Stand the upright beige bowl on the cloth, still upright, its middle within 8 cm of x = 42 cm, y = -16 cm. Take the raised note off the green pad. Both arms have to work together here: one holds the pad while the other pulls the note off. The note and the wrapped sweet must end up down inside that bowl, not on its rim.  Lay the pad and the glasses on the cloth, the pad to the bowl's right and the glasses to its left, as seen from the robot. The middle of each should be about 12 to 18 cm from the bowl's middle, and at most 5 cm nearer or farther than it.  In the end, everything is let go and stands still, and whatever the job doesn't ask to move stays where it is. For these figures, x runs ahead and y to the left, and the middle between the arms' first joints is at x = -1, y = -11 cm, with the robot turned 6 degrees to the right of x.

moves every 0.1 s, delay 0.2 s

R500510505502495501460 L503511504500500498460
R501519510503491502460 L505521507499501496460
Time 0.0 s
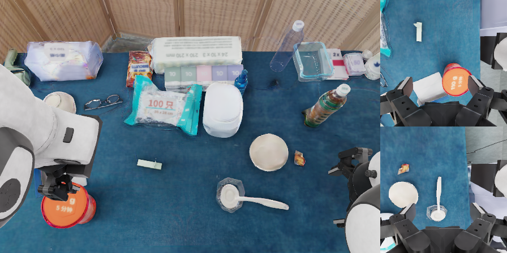C569 R570632264497600497491497400083e559544150 L444632279500600499492499400083e435543164

R501527513504490503460 L507529509499502495464
R500525514504489503468 L507527510499501496472
R499522514504489503478 L507523510500501496481
R500523513504489503487 L506524509500501495490
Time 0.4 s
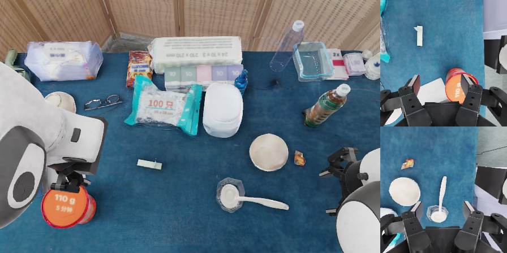C569 R570640269494600501505501400053e561542154 L446642282506600498491498400055e434541169

R501524514504490503500 L506526510500501495500
R500524514504490503500 L507526509499501495500
R499523513504489502500 L508525510499501496500
R500524513505489502500 L507525510499501495500
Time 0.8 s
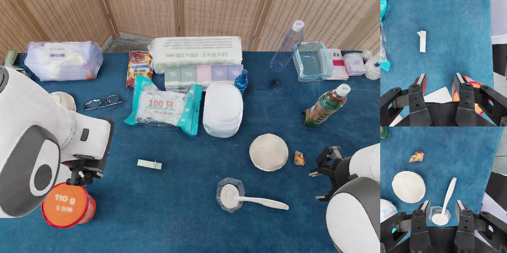C569 R570651274490599506523508403040e565540163 L449653286513599497489498401045e434538181

R501524513505490502500 L506525510500502495500
R500524514505490502500 L507525510500502495500
R500523514505489502500 L507525510500501496500
R500524514505489502500 L507525510499501496500
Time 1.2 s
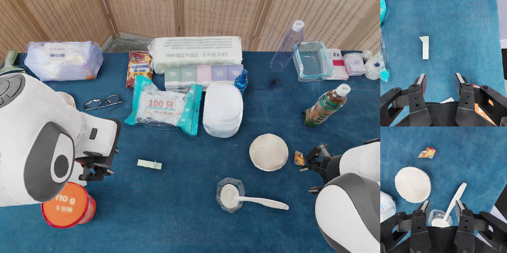C569 R570661280486598511538516409040e567538173 L452664289519598496487499401045e434537193

R501524513505490501500 L506525510499501495500
R500524513505490501500 L507525510500501495500
R499523514505490501500 L507525510500501495500
R501523515505490501500 L507526509500501496500
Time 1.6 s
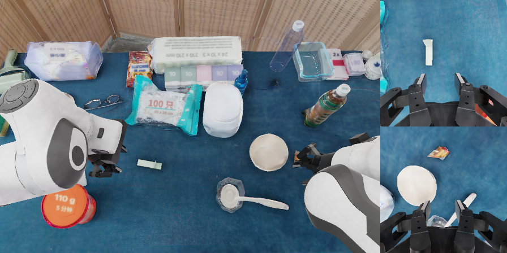C569 R570670285483597516551523417040e568537186 L454674293525597495485499401045e437537207

R501521514505491501500 L506523510500501496500
R500518511505492501500 L505519508500501496500
R500514509504493501500 L505515506500501497500
R501508505502497500500 L502509504
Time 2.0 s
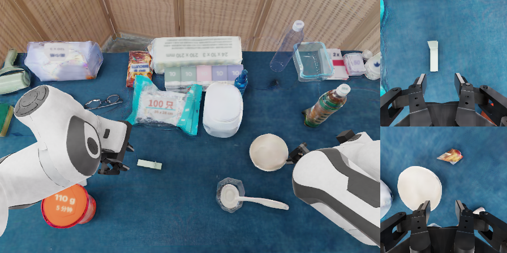C569 R570678289479596520561529426040e567538198 L456683296530595495484500401045e439539217

R501507505501498500500 L502508504500500499500
R500507505502497500500 L503507503
R500508505502496500500 L503509504499500498500
R501508505502497500500 L503508503
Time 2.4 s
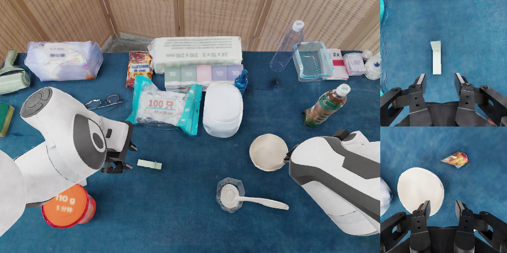C569 R570681291478595521564531430040e564539203 L457686297531595495484500401045e441541222

R500506504502497500500 L502507504500501498500
R500507504502497500500 L502507503
R499507504 L502508502
R499504504 L502505502
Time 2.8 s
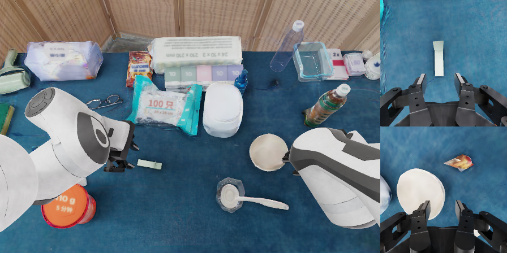C569 R571684292477595523567532433040e562540207 L458689298533594494483500401045e442542225

R499501502 L501502501
hold
hold
hold
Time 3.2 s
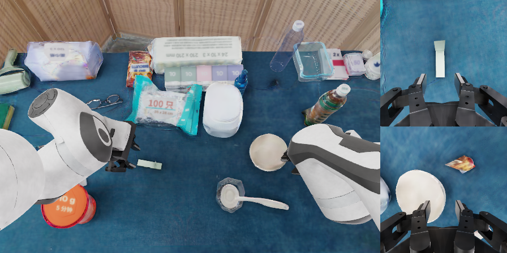C569 R571685293477595523567532433040e561541210 L458690298533594494483500401045e443543228

R498508502 L503508499
R497516504 L506516499
R497521506 L508522499
R498518506 L507518500
R499510505 L505512501
R499508503 L503509500
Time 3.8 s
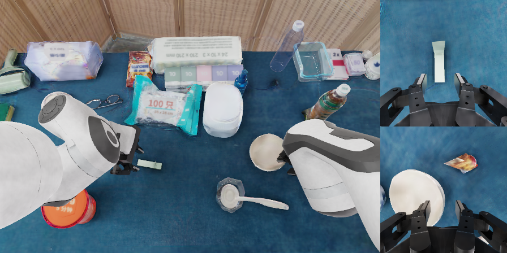C569 R569692294477595522567532433040e557543217 L461697298533594494483500401045e445545233

R499508502 L503508500
R499509503 L503508500
R499508503 L503507501
R499507503 L503507501
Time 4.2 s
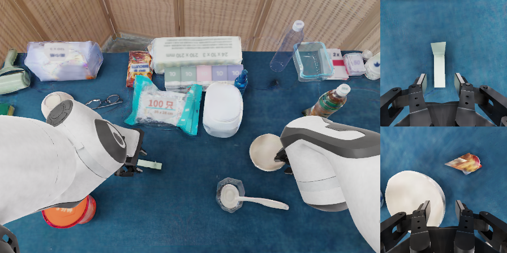C569 R569695295477595523567532433040e556545221 L462700297533594494483500401045e446547236

R499506502 L502506500
R501502501500499500460 L501503500500500499460
R502498500500499500460 L500500501500500499460
R501498499500500500463 L500500501500500499460
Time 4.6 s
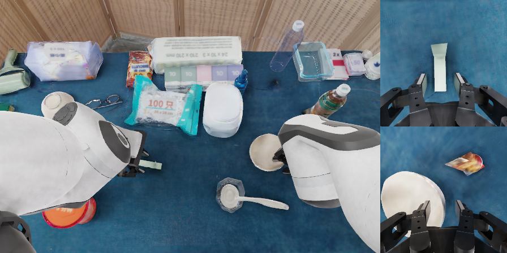C569 R568696296477595523567532433037e555546223 L463702297533594494483500401041e447548237

R500499499500500500473 L501500501500500500468
R500500499500500500482 L501500500500500500477
R500500500500500500491 L500500500500500500484
R500500500500500500494 L500500500500500500484
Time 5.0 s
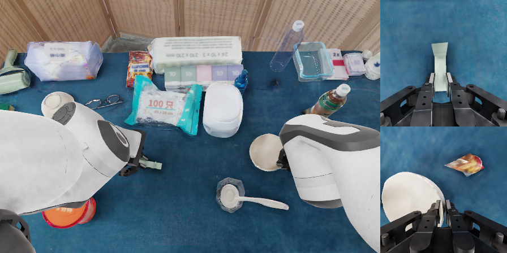C569 R569696296477595523568532434006e555546222 L463702298534594494483500401017e447548238

R500500500500500500494 L500500500500500500484
R497486499500498500494 L500498500
R495472498500497500494 L500496500
R486470494500494500494 L500493500
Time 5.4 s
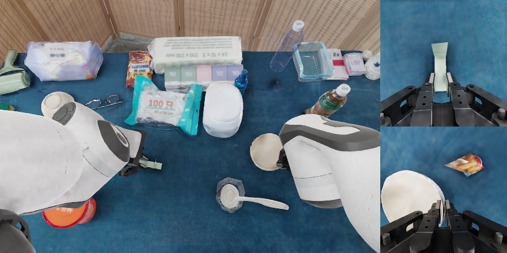C569 R568693296477595522569532435006e557544218 L463702298534594494483500401017e447548237

R479480489499492499494 L500491499
R474496488498491498494 L499491499500499500490
R473499492499491498494 L499491499
R474499495500491500494 L499490499
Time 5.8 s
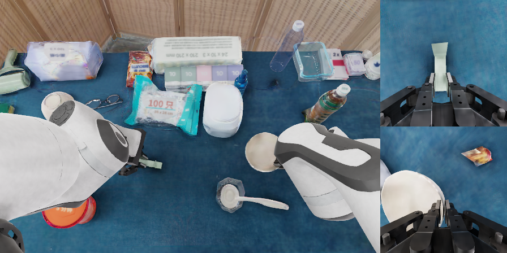C569 R560686292475595519576531443006e559541210 L463700298534594495484500401017e446547235

R474499496499490500494 L499489499500499500490
R473499500500490500494 L497489499
R472499502500490499494 L497489498500499500490
R473500503500490499494 L496488499499498500490
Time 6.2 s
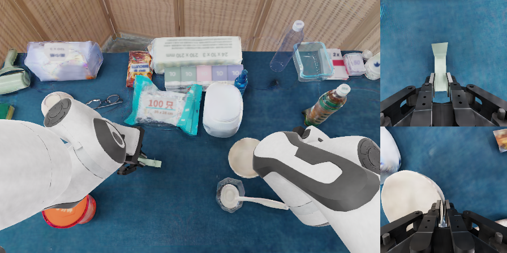C569 R547685291473595514584531456006e557540209 L462695298534594495485501401017e445545231

R474501504499490500494 L495487499499497500490
R474501506499491500494 L494488499500497500490
R474500508500490500494 L494489498500497500490
R473501507500490500494 L494490497500497500490
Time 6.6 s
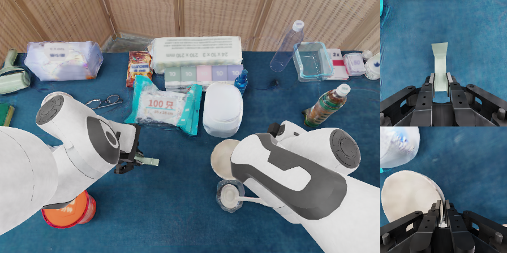C569 R537685292472595510589530467006e554541210 L460691298534594496489500401017e443543228

R473501507499490501494 L493491499500497500490
R474501508499490500494 L493492499500497500490
R474500508500490500494 L494493498500497500490
R473502507500491501494 L495494498500497500490
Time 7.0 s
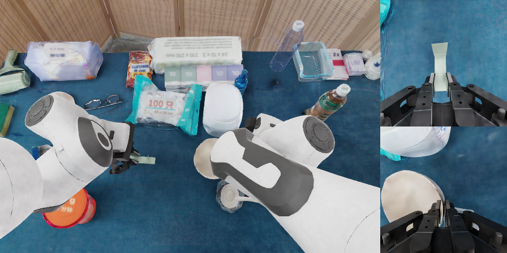C569 R524685295470595505594531483006e550543213 L458688297534594498494500400017e442541224

R473503506500490501494 L495495498500497500490
R485503505500494501494 L496497499
R489507504500496500494 L496497499
R491511503500495501494 L496496499500499500490
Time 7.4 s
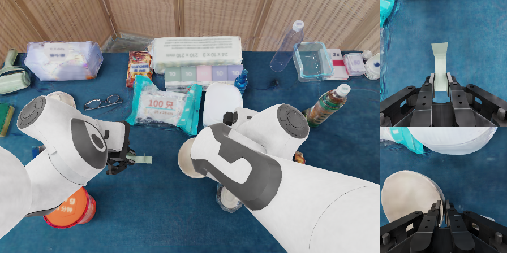C569 R515686296469595502595531494006e547545217 L456687297534594500497500400017e441540222

R487513504500495501494 L496496499
R492508504 L498497499
R498506502 L499498499499499500490
R500506501500499500494 L498498499
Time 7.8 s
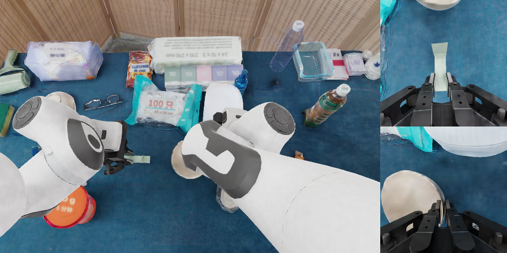C569 R512690297468595500595532499006e544547220 L455686297534594500499500400017e440540221

R499509501 L498497500
R499510502 L498497500500499500490
R499508502500499501494 L498498499
R499508501 L498498499
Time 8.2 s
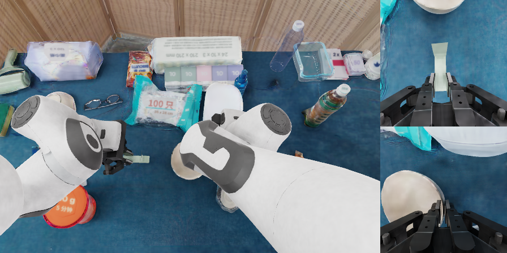C569 R512693297468595500595532499006e543548222 L455685297534594500500500400017e440540220

R499507501 L498498499500499500490
R498505501501499500528 L499498500
R499502501501499500528
R500501501500500500526
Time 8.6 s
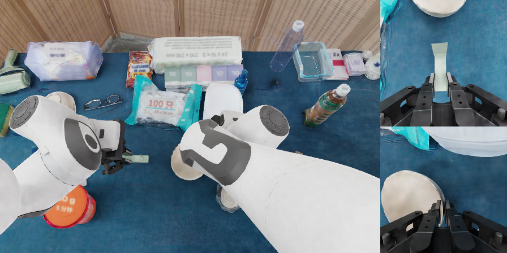C569 R511695297468595499595532501012e542549224 L454685297534594500500500400017e440540220

R501501501500500500517
R500501501500500500508
hold
hold
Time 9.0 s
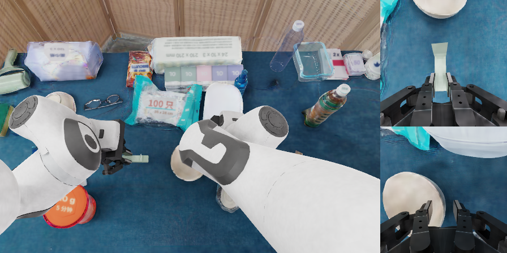C569 R511695297468595500595532501034e542549224 L454685297534594500501500400017e440540220

hold
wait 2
R504485500500500502500
R509471499499499503500
R500459499499498505500
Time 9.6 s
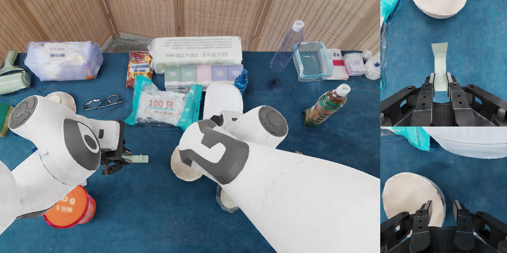C569 R511695298467594500594533501034e543548222 L454685297534594500501500400017e440540220

R489460498499498506500
R475476498499498505500
R474488498499499504500
R474493500500499504524
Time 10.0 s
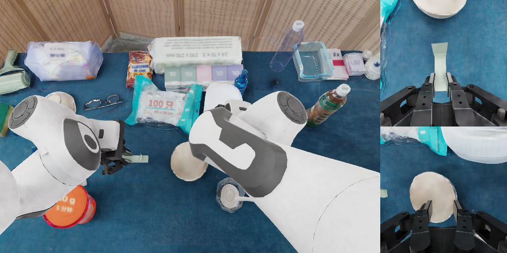C569 R507679298459591498591541503034e548544215 L454685297534594500501500400017e440540220

R473491501500499505524
R473490501500499505521
R473491501500499504512
R473492501500499504500
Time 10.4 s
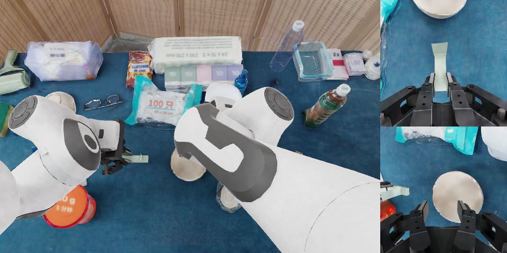C569 R496676298454588497588547504055e547544215 L454685297534594500501500400017e440540220

R473492501499499504500
R473491501499499504500
R473491501500499504500
R472494500500499504500
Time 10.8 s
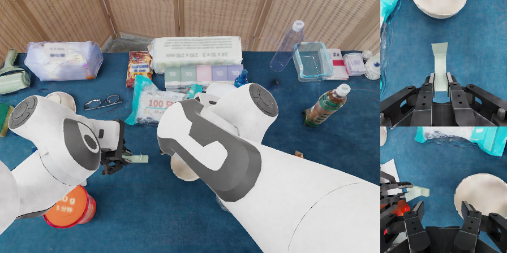C569 R485672298448586496585552506058e545544215 L454685297534594500501500400017e440540220

R472498500500499504500
R476506501500499503500
R481510501
R486511500500500501500
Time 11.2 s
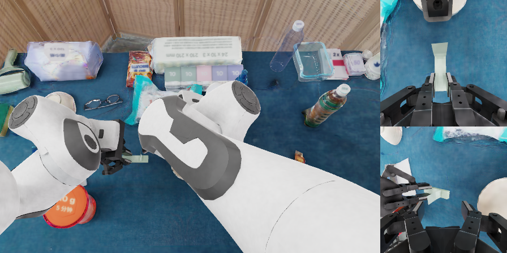C569 R473671298444583495582557507058e542546217 L454685297534594500501500400017e440540220

R492504500
R495503500
R496506500
R495508500
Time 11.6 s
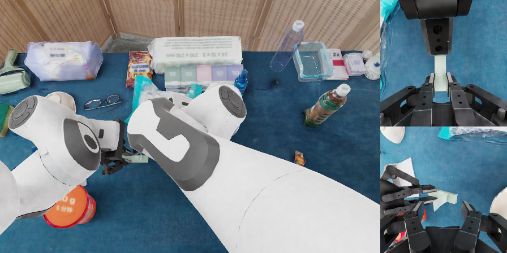C569 R469674298443582494582557507058e539548220 L454685297534594500501500400017e440540220

R495508501
R496505501
R496505500
R495506499
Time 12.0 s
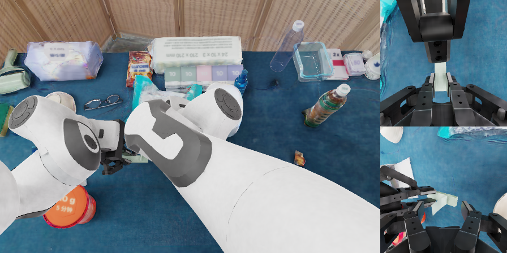C569 R467677298443582494582557507058e538549221 L454685297534594500501500400017e440540220

R496504500
hold
hold
hold
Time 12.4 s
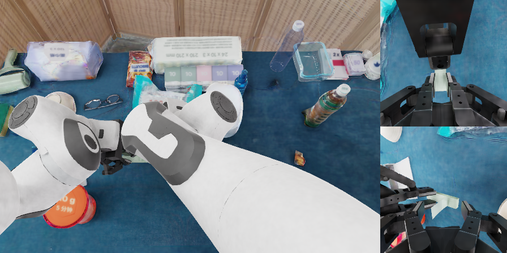C569 R466678297443582494582557507058e537550222 L454685297534594500501500400017e440540220

hold
R501499500500500500460
R502498499500499500460
R501498499500499500460
R501498499500500500460
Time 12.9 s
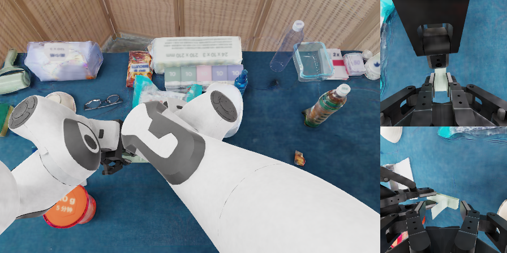C569 R466678298443582494582557507045e537550222 L454685297534594500501500400017e440540220

R501500499500500500464
R501500499500500500473
R500500500500500500483
R500499500500500500492
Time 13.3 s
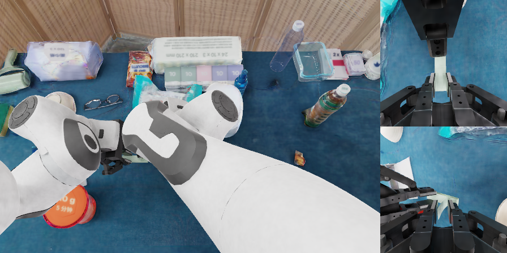C569 R466678297443582494582557507004e537550222 L454685297534594500501500400017e440540220

R503494500
R507490500
R513482501
R516479500
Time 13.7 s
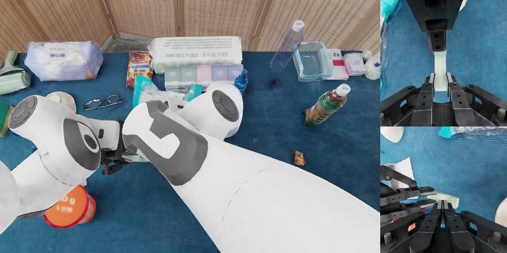C569 R467676298443582495581557507001e539549220 L454685297534594500501500400017e440540220

R510487499
R503497498
R499504499
R500502501
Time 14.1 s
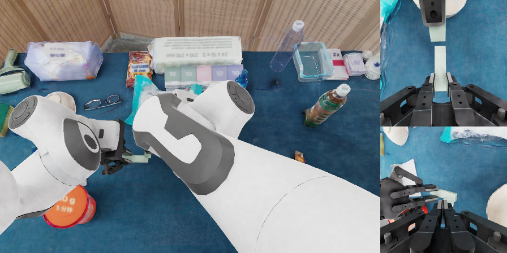C569 R472670298443582494581558507001e542546217 L454685297534594500501500400017e440540220

R500499501
hold
hold
hold
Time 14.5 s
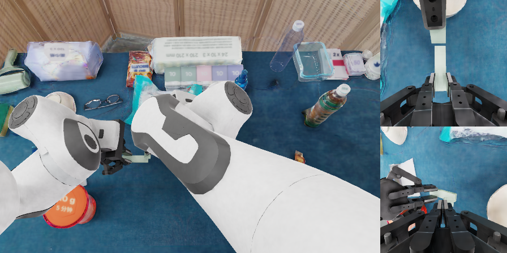C569 R471671298443582494582557507001e542546217 L454685297534594500501500400017e440540220

hold
R511501499500501495499
R522503499500501490499
R528503498500501487499
R526503498500501488499
R526504499501502488499
R527504499501502488499
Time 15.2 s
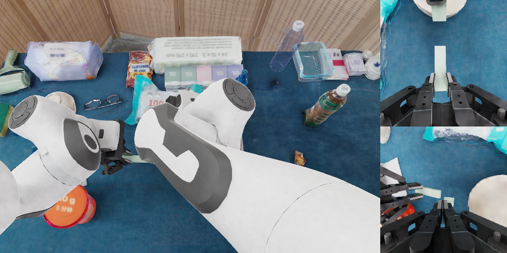C569 R483672298458591495591542506001e544544215 L454685297534594500501500400017e440540220

R526504498501502488499
R526504498500501488499
R524509499501501488499
R523512499501502487499
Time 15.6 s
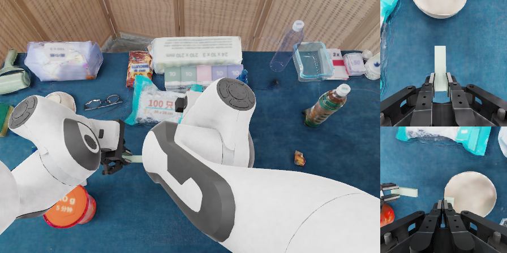C569 R494674297474597497597526504001e545544213 L454685297534594500501500400017e440540220

R518518499501502488499
R514522500501501489499
R509523502501501492499
R505520502501501494499
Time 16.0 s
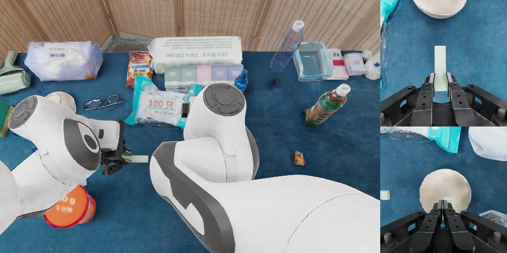C569 R501681297489599498599511503001e544544214 L454685297534594500501500400017e440540220

R501515502501501496499
R500508502
R500507502500500498499
R501507502
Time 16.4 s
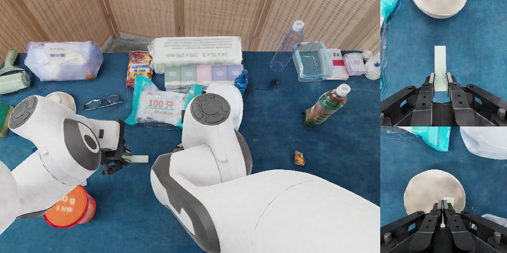C569 R503687297496600499600504501001e540547218 L454685297534594500501500400017e440540220

R501510502500500498499
R500509502501500498499
R499508501
R499507501501500498499
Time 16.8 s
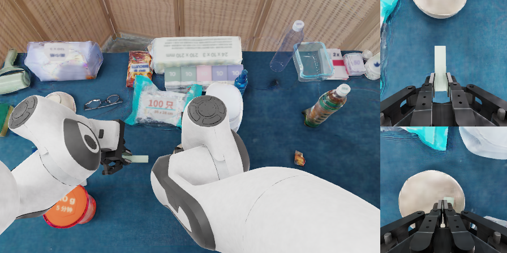C569 R504690297498600499600502501001e538548219 L454685297534594500501500400017e440540220

R500507501
R500504502
R499502502
R499500502
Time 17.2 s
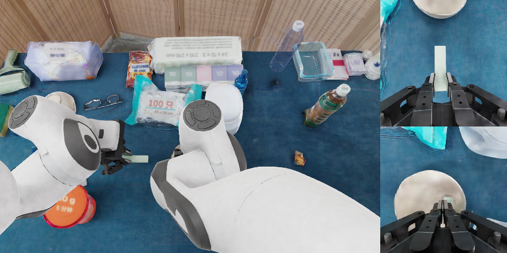C569 R504692297500600500600500501001e537549220 L454685297534594500501500400017e440540220

hold
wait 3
R500501500500500500525
R500500500500500500525
R500500500500500500522
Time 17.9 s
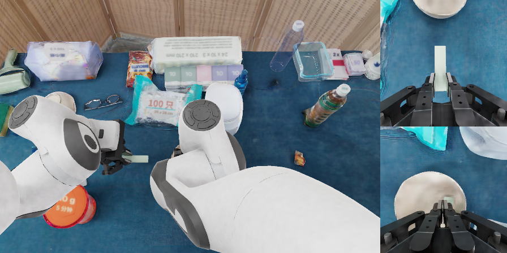C569 R504692297500600500600500501005e537549220 L454685297534594500501500400017e440540220

R500500500500500500513
R501485500
R502470500
R502473499
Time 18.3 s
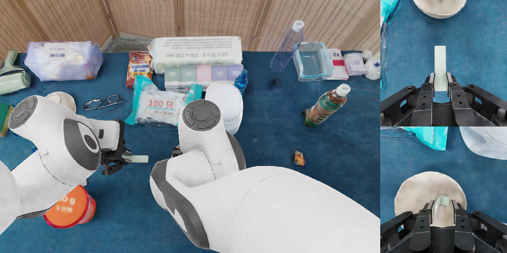C569 R504689298500600500600500501027e538548219 L454685297534594500501500400017e440540220

R513480498500500499500
R523487499502499499500
R530487500503498500500
R531490498503498501500
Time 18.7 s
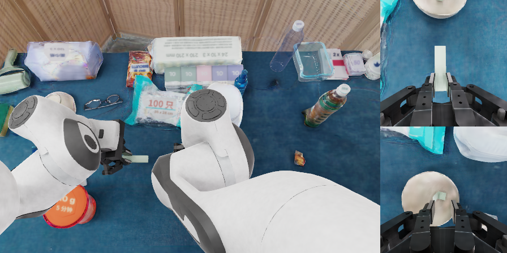C569 R508682298500600501600500502027e543545215 L454685297534594500501500400017e440540219

R530501498502498500500 L511498499
R529503500502498500500 L522496499
R528499501502498500540 L530494499
R530497500503498500540 L528495499
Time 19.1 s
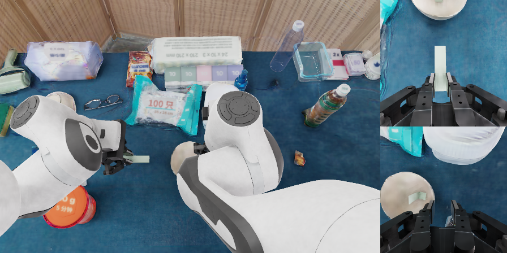C569 R522680299499600505600501505028e549542211 L460684297534594500500500400017e441540219

R529499499503497500540 L525496499
R529501498502497500531 L527497499
R529501499502498500522 L529497500
R529501500503499501513 L528498500
